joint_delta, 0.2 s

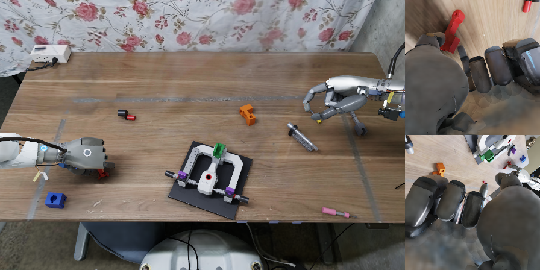R joints -40 -69 -14 -81 30 26 62, 492 -284 263, -32 66 -68, -95 -22 23, 20, tips -49 -139 237, -47 -166 236, -18 -133 140, 0 -134 138, 15 -145 126. L joints 21 74 55 -85 94 -44 46, 458 317 31, 36 6 -93, 41 -91 10, 27, tips -61 146 218, -62 183 219, -27 150 121, -12 153 121, 8 162 108. Camera 32 1 866, 55 -1 -84, -1 -100 0

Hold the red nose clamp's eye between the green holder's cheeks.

R500500500500500500500502t500499500l500500500 L501498502503501501501497t500500500i500500500m500500500r500500500
